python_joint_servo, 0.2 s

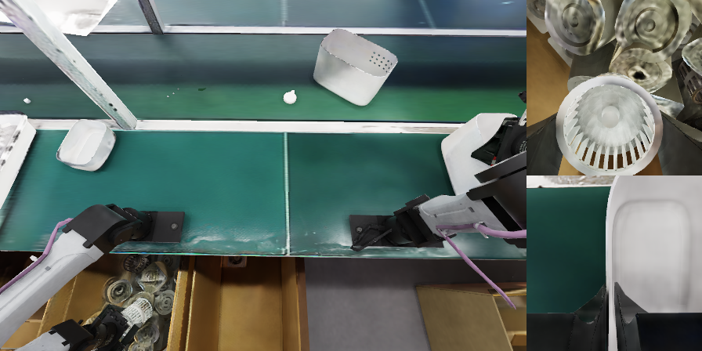R joints -65 71 44 -42 -37 -57, 173 -500 105, 66 -2 -75, -2 -100 0, 5. L joints 152 161 60 21 0 2, -255 443 -280, -15 8 -99, 50 86 -1, 75. Camera -87 2 567, 38 1 -92, 2 -100 -1
right.servo_j([-1.136, 1.235, 0.775, -0.737, -0.638, -0.994])
right.gripper.move(0.005)
left.servo_j([2.656, 2.809, 1.045, 0.368, 0.000, 0.042])
left.gripper.move(0.075)

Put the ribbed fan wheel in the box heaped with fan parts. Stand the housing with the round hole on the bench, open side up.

right.gripper.move(0.000)
left.servo_j([2.656, 2.809, 1.033, 0.367, 0.004, 0.041])
left.gripper.move(0.062)
